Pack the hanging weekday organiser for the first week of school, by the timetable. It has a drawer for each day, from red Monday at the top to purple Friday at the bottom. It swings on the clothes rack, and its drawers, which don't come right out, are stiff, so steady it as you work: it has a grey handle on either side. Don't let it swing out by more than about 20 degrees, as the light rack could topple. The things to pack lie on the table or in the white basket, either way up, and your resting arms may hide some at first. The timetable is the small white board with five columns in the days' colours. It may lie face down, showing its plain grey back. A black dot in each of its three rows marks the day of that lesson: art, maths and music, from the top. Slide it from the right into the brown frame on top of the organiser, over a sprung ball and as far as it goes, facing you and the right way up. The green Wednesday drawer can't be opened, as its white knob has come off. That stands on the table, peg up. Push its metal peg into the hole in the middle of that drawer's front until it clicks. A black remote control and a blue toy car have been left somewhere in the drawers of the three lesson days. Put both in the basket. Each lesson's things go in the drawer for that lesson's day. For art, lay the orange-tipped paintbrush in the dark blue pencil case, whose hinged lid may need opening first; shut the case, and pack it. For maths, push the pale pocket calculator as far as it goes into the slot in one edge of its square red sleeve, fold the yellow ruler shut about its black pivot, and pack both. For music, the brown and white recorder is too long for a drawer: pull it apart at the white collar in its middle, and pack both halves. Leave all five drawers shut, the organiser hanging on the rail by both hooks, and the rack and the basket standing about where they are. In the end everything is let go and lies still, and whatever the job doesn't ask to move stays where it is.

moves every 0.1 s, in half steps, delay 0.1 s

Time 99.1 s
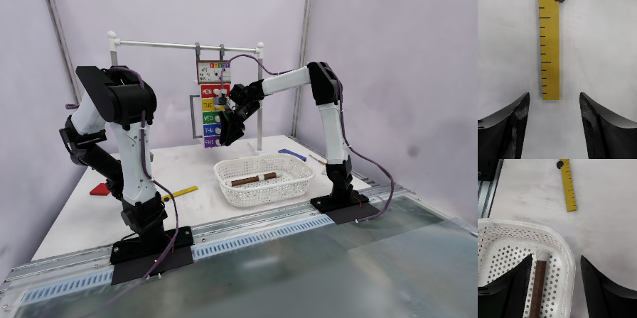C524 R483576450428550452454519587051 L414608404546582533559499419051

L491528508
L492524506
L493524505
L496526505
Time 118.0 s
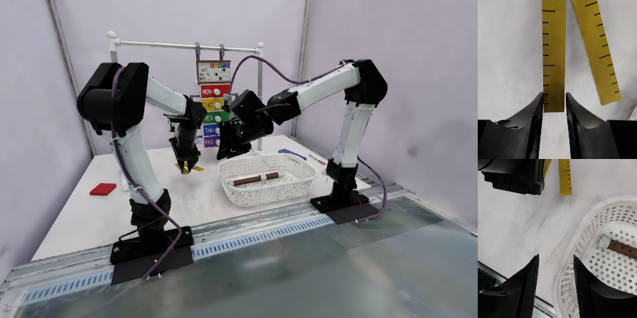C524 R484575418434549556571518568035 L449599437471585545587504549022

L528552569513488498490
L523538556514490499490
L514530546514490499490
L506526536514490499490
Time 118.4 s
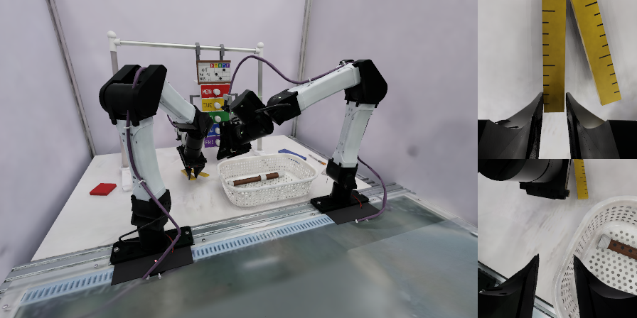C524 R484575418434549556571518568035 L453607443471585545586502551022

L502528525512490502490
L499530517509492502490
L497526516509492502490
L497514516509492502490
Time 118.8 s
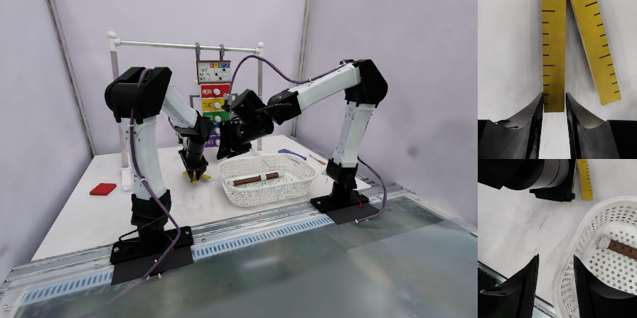C524 R484575418434549556571518568035 L454611444472584546586501552022

L497514516509492502490
L497514516506492502490
L497520513506494502490
L497522510505494504490
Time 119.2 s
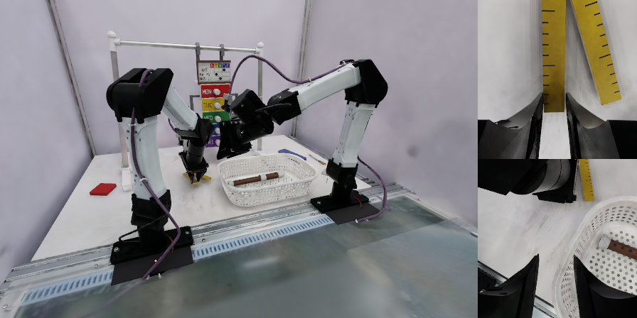C524 R484575418434549556571518568035 L454613445472584547585499552022

L495518506503494503490
L495514503502494504490
L496512502500494503490
L494512500500494503490
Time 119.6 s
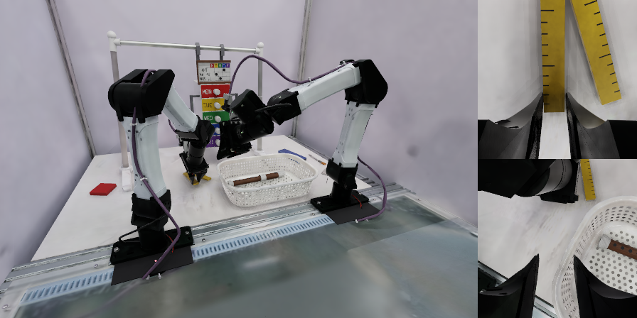C524 R484575418434549556571518568035 L454614446472583548585499552022

L494512500500494503490
L494512500500494503490
L496512499499494504490
L495508496
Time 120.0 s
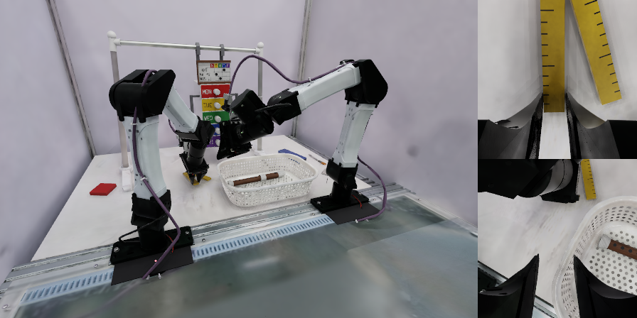C524 R484575418434549556571518568035 L454615447471582548585499553022

L495504496
L495500496
L495500496
L495500496
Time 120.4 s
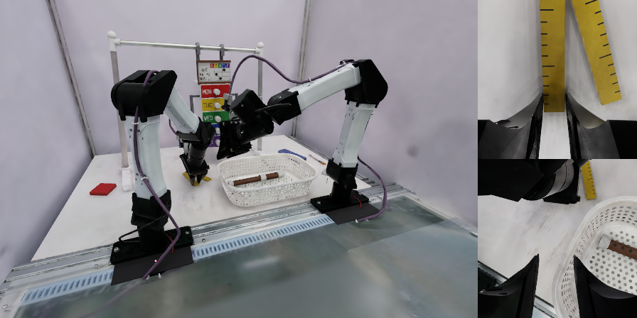C524 R484574418433549556571518568035 L454615447470582548584499554022

L495500496
L495500496
L498500496
L498500496
L498500496
L498500496
L498500496
L497500497499502502515
L497500497499502502515
L497500497499502502514
L505498504
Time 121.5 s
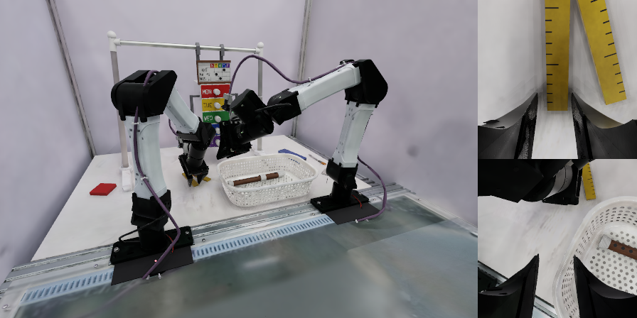C524 R484574418433549556571518568035 L453615446468582547583501555035

L506498505
L506498505
L506498505
R528506510500500497540 L505482504
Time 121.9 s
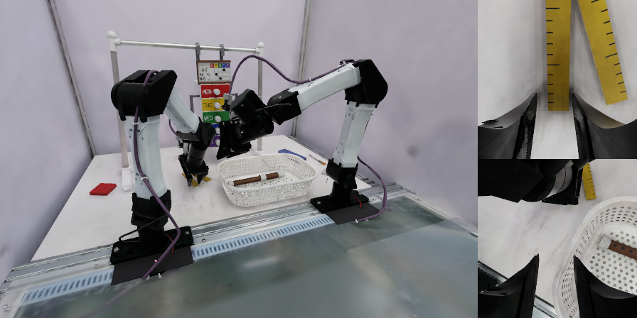C524 R484574418433549556571518568035 L453615446468582547584502555035

R554510522500498494540 L505464504
R579512533500498494539 L505448504
R559502526498498496513 L506448505
R561506530501498493508 L490442512506494492500
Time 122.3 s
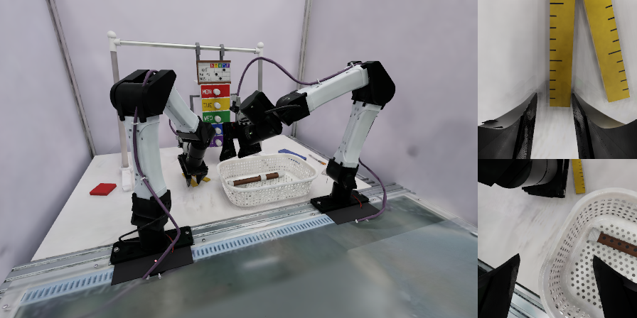C524 R493575420433549556570519568085 L452613444467583545584504554035

R565518532500496487500 L470444511506486492500
R585534536500494482500 L452444507506482492500
R568526528500496484500 L463452510509484492500
R566520527500494484500 L454460508509482492500
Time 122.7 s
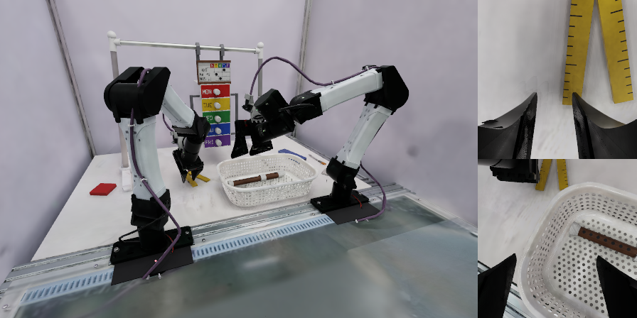C524 R503575425433550555570520568086 L446609443464583542580505560035

R570526525501494483500 L442468506508480491500
R589538534501494477500 L422474502508474491500
R572530527501494480500 L442476503506480492500
R570526525500494482500 L446478502506480492500
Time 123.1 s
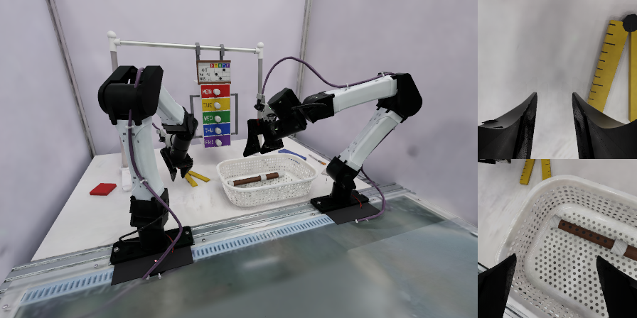C524 R513576430433551555570519569086 L434607443459583538571503570035

R573532525500492479500 L443484499506480492500
R589540531499492476500 L424484496506474492500
R571534521500492479500 L439482501506480492500
R570532517498490480500 L442482501508482494540
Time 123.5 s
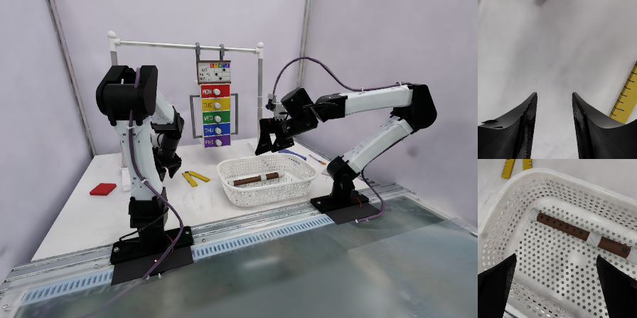C524 R523577435435552555571517568086 L423607441456584531562503578035

R572538517498488477500 L441480502508482494540
R587542524497488476500 L424480503508476494540
R570532517497490479500 L438478508510480495516
R566532509497486479500 L439478514510480495512
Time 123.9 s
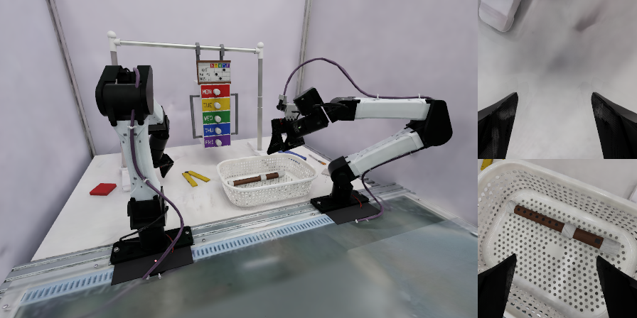C524 R535578441437553557573516567086 L413607437453585525552503585086

R567538507494482476500 L437480515508480494500
R582542514494484476500 L420484511508476494500
R566536509494486479500 L434486510507480495500
R556530495493476484500 L437486509507482495500
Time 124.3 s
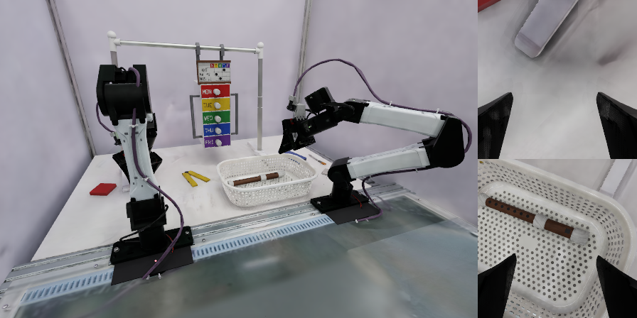C524 R547580447443555560577511563086 L402606436451585520542503591088

R552532491490470484500 L434486513507482495500
R570536507489476482500 L419484512508476494500
R548526496489474488500 L431486510508480496500
R534520487491464492500 L433486508507480495500
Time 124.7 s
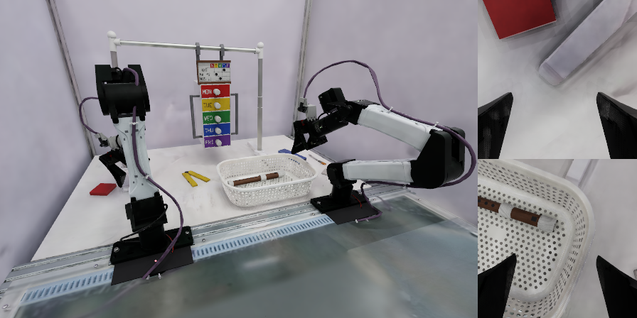C524 R561584452450561561580506560086 L391606435450586514531503595088

R530514489491458495500 L433486508507480495500
R551508504494468498500 L414484509508474496500
R534496503499472502500 L430486506508478496500
R526492504502466504500 L432486506507478498500
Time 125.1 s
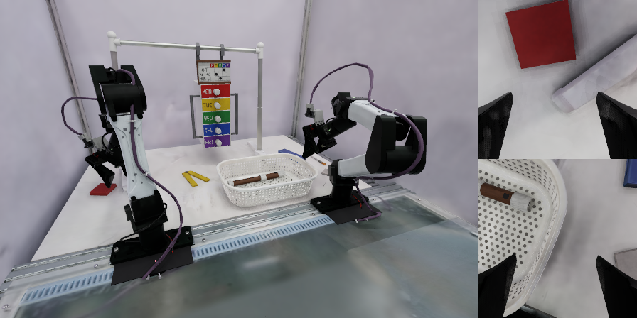C524 R571589453451568554577506563086 L380606434450586508520503598088

R528492508505466504500 L430486506507478495500
R551492520505474504500 L411486506508472496500
R534492516503480505500 L428488505508476496500
R527502515503478505500 L461490506507484498500
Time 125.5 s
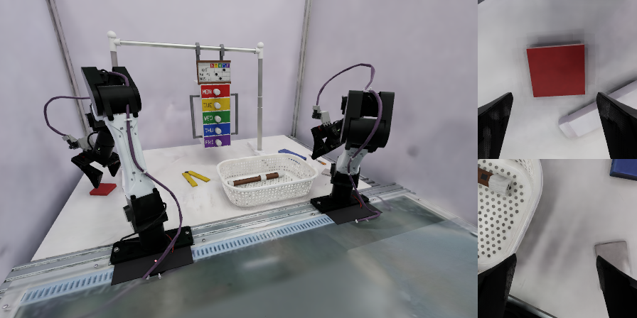C524 R581591456449571548573506568086 L368605433450587502510503599088

R527508518506478502500 L491490511507492498500
R539516525506482502500 L497488516508494499500
R549526531503486503500 L494486519510494501500
R531514526505488504500 L493486520510494501500
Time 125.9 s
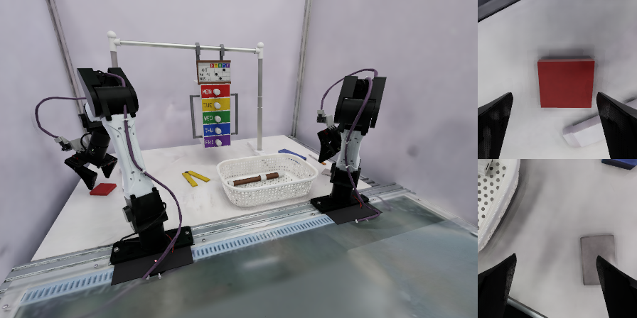C524 R587597457446573543568507573086 L368606431451587500508504600088

R532510530510490501500 L494488519510496501500
R533504533510492498500 L497494513507498501500
R537512531506494500500 L502500507
R526506525504496501500 L502502504
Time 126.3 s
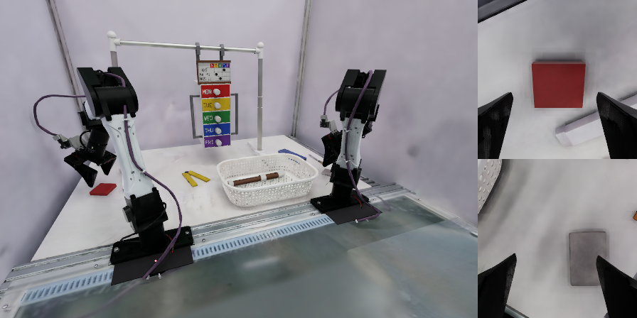C524 R591601461446573542565504576086 L367604433450587502505500600088

R524504521
R523502519504496501500
R523504517
R521504515500498503500
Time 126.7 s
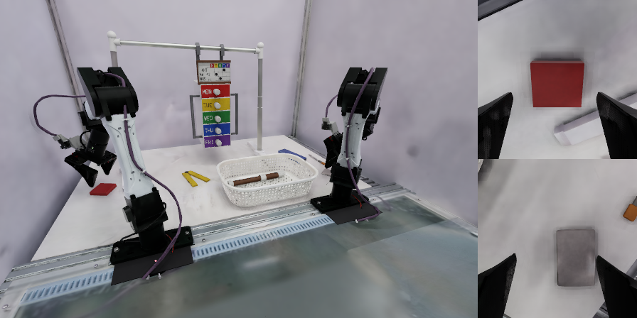C524 R595603463447573542564502577086 L367604434451587503505500600088

R518502513
R518500513499498502500
R518502513
R517502511
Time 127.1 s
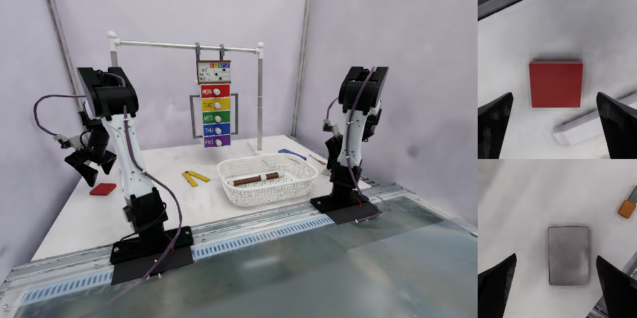C524 R597605464448574542563501578086 L367604434450587503506499600088

R512498508
R506494505 L503502497
R503492505 L503502497
R502490504 L503502497
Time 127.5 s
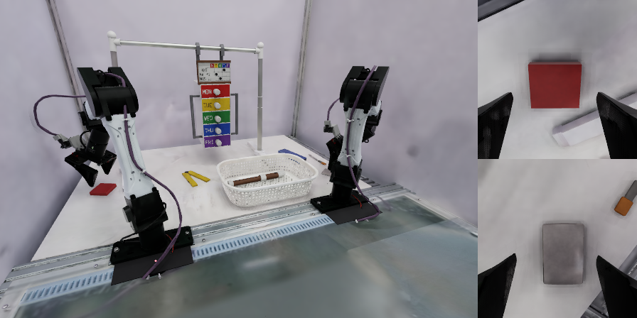C524 R598606465448575542563500578086 L367604434450587503506499600088

R500492503
R499492502499502507500
R493496496498500506500
R490496494499500507500
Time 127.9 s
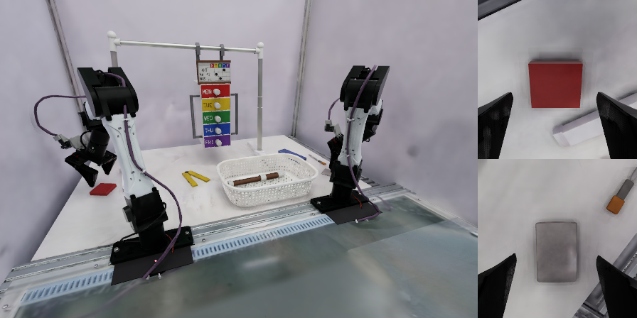C524 R600605466449575542563499578086 L367604434450587503506499600088

R490496497
R491496498
R494496500
R496498502
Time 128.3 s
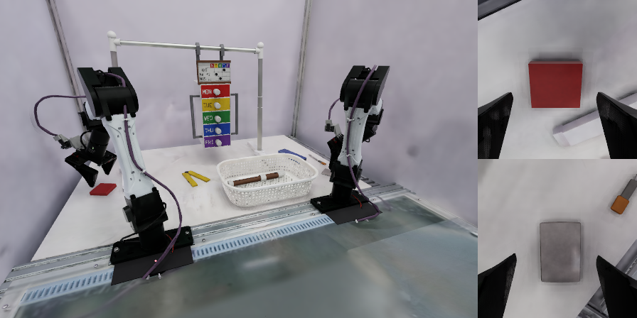C524 R599605465447574541563501578086 L367604434450587503506499600088

hold
hold
hold
hold
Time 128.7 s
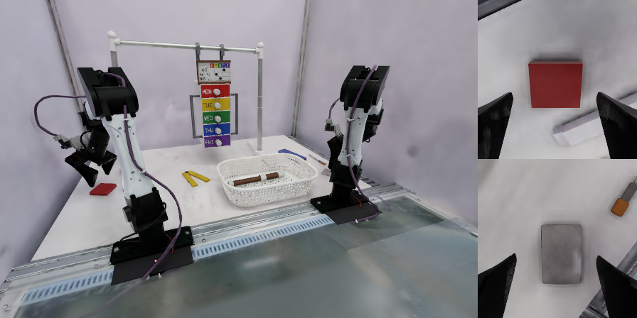C524 R599605465446573542563501578086 L367604434450587503506499600088

hold
R508514506 L504512498
R514526509498498499500 L507526501
R514536509 L509536502
R515538510 L502536507
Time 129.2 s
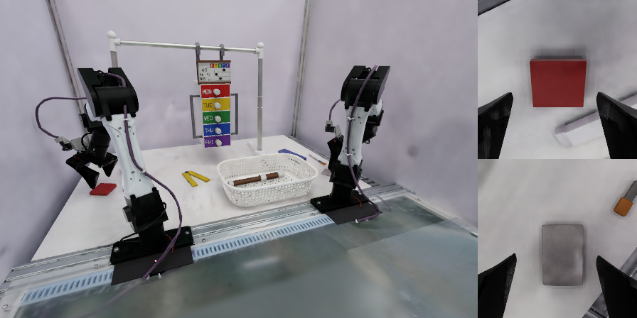C524 R599607465444573540562505578086 L369607433451587502506501600088

R514534512505496494500 L494532510
R510526506505498494500 L491524511
R504528501 L491520508
R500528497 L491518508
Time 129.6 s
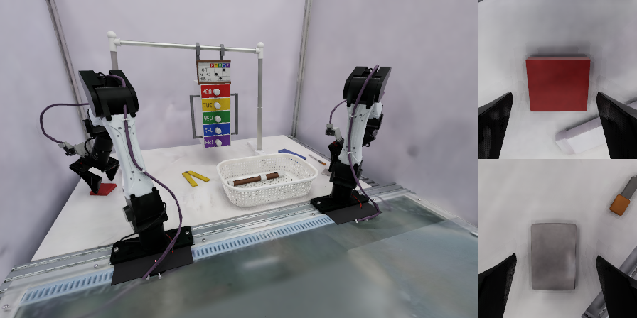C524 R601610467445573541562502579086 L369611433451587503507501600088

R497532495 L492520506
R497532495 L493524505
R497532495 L493526505
R497528495 L493522505
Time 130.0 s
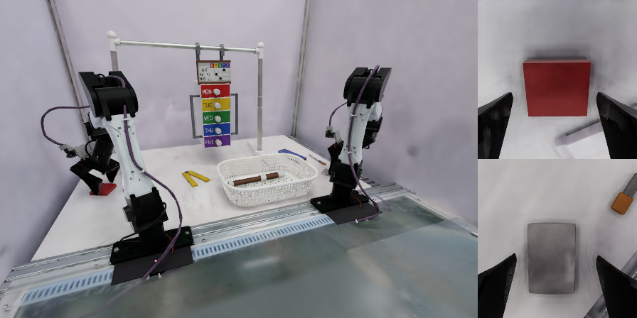C524 R601613467446573541562502579086 L369613433451587503507501600088

R497522495 L492514506
R495516493 L492508506
R495514493 L492506506
R496514492 L493506505
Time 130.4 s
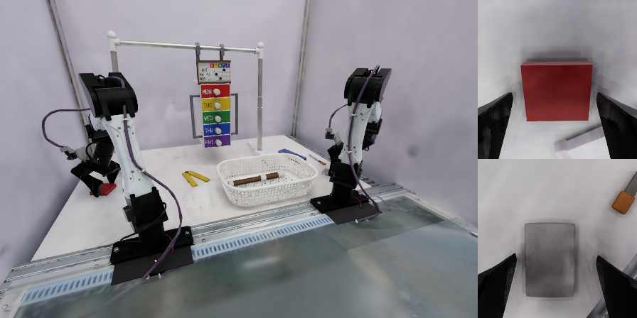C524 R601614468446573542562501579086 L369614434451587503507500600088

R495514490 L495506503
R495510493 L495504503
R498506496 L496502502
hold
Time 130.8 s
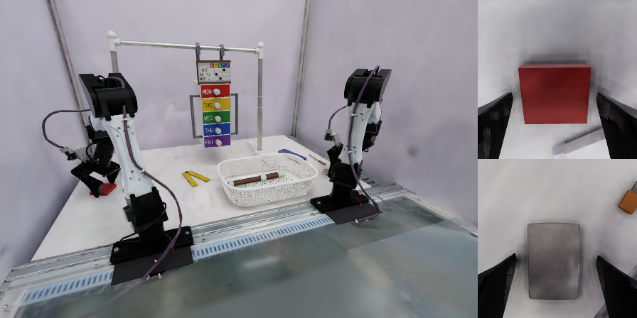C524 R600616467446573541562502579086 L369615434451587503507500600088

hold
hold
hold
R500500497497500500460 L498500499500502500460
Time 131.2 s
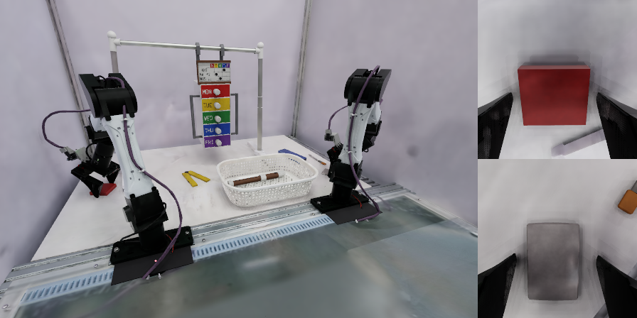C524 R601616467446573542562501579086 L368615434450587503506500600088

R500502497497500500460 L500500500500502500460
R500502497497500500460 L500500500498502499460
R500500497498500499460 L501500498498502499460
R500500497497500500460 L501500498498502499460
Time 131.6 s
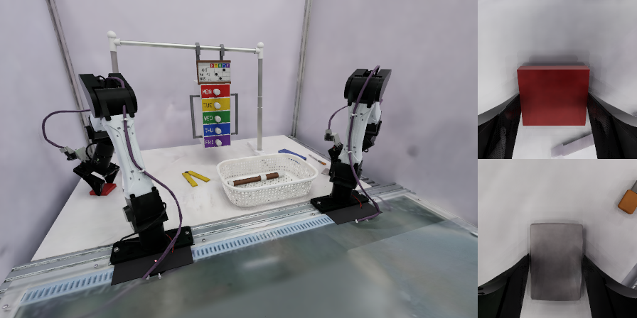C524 R601616467446573542562501579056 L368615434450587503506499600066

R500500497498500499460 L501500498498502499460
R489474501 L504468498
R475446505498504499490 L504436498498504499490
R455444522498506499490 L524430497498516499490
R435448542501510498490 L538426498501526498490
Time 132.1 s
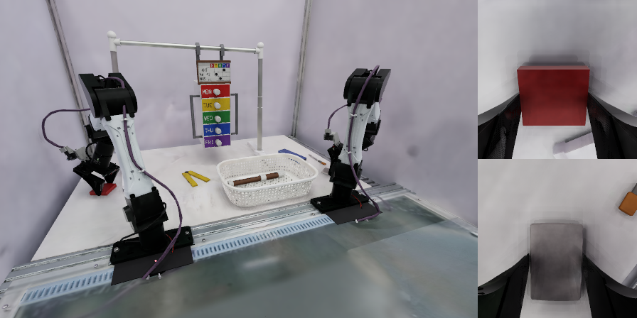C524 R598612467447574541562501579056 L369613434451587502507502600066

R433466551499512502490 L551432496503534500490
R432492550499516502490 L565450495503540497490
R434512547500520500490 L576470491501546496490
R443518543503520500490 L570482491500542494490
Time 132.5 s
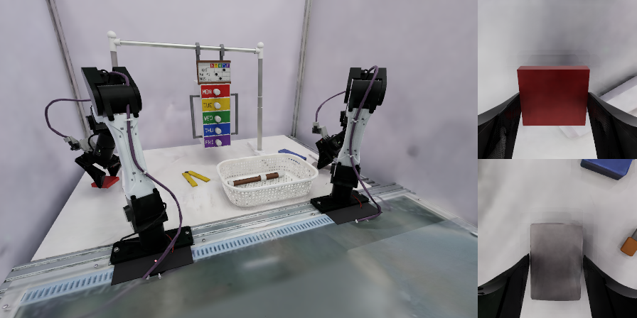C524 R585611471445575538561505579056 L376607433452587509522502598066

R471520541507518498490 L575482495502548494490
R498520543513516498490 L575476501505552497490
R510512537514512496490 L582478499507560498490
R508508531511508496490 L584478500510562498490
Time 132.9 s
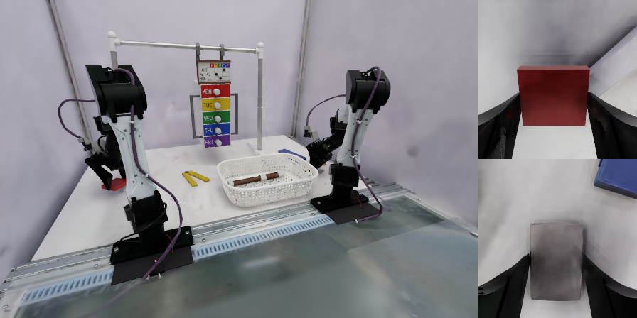C524 R580616473447575540565505575056 L388607429458589516543504590066

R508498525508506496490 L581482500511564499490
R504498519508504496490 L579486499511564499490
R503498515507502498490 L579490496512564502490
R503498515507502498490 L576492497512566502490
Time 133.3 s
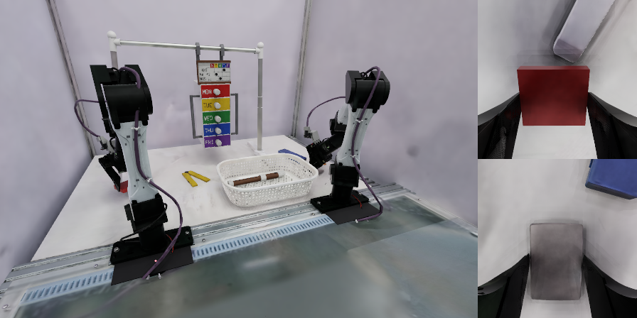C524 R581616475449574543567504574056 L400607426466590527566503575066

R502498513 L575494495513566503490
R501498508 L571494497514562502490
R499498504 L554492504513548500490
L540500508513538500490
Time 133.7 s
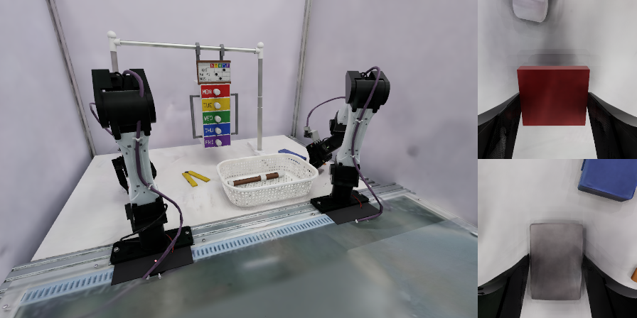C524 R581616476450574545567501574056 L410608422474589537584502554066

L532508512513532500490
L530516507510528501490
L528512510511524499490
L519498518513518500490
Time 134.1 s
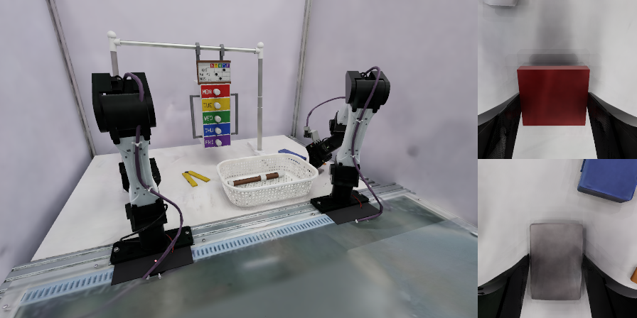C524 R581616476450574545567501574056 L414612421478590538589503545066

L510496522514514499490
L508498522514510499490
L507502519513508500490
L507508516511508499490
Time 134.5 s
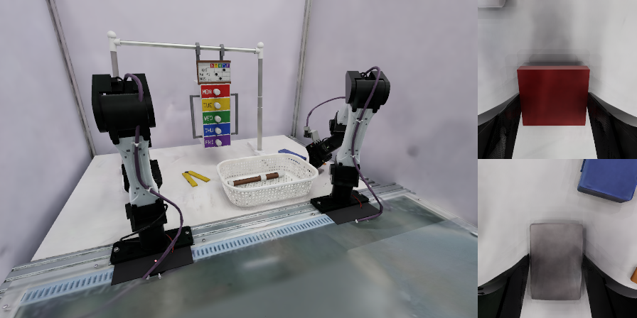C524 R581616476450574545567501574056 L415614421479589541591502542067

L507510516510506498490
L507506516510506498490
L506502515510506498490
L507500514508506496490
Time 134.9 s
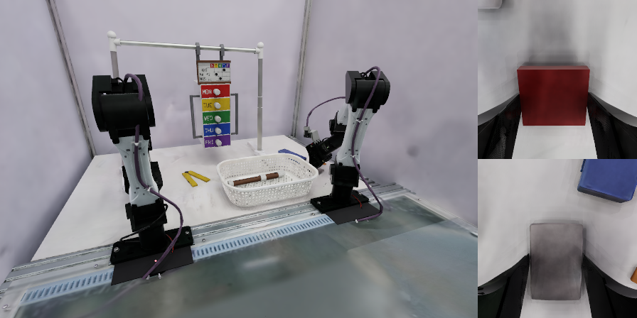C524 R581616476450574545567501574056 L415615422478588542591502542067

L508498512505506497490
L509498511505506497490
L509498511505506497490
L508498509505506497490
